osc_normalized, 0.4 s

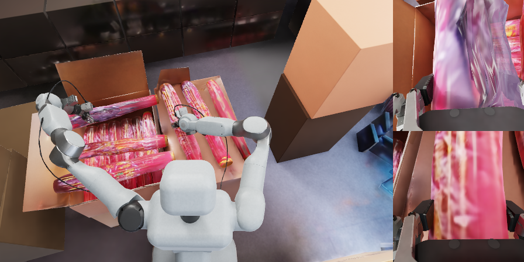R 610 93 789, 50 20 -84, 37 -93 0, 77. L 593 562 899, 35 -37 -86, -92 -33 -24, 76. Camera -170 -32 2023, 51 1 -86, 1 -100 -1

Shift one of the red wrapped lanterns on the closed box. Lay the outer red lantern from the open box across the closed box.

[-0.032, -0.001, -0.060, 0.001, -0.005, -0.063, 0.27, 0.000, 0.000, 0.000, 0.000, 0.000, 0.000, 0.30]
